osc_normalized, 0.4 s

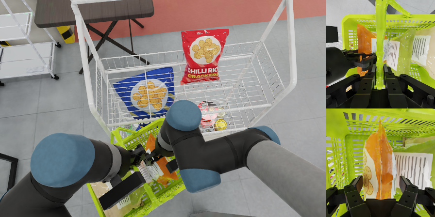R 300 -14 945, -10 21 -97, -38 90 24, 66. L 264 64 1075, 10 -26 -96, -40 87 -27, 11. Camera 152 1 1651, 42 -7 -91, -15 -99 1

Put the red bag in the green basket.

[0.071, -0.114, 0.518, 0.000, 0.000, 0.000, -0.55, 0.000, 0.000, 0.000, 0.000, 0.000, 0.000, 1.00]
